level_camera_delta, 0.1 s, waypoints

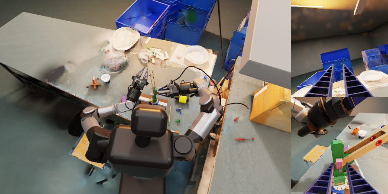R 113 1007 606, -97 24 2, 2 0 100, 31. L 12 864 706, 42 -46 78, 91 19 -37, 22. Camera 1221, 1 87 49, 100 -1 0

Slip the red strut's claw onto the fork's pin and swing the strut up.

R535491499500500500501 L501500501500500500501
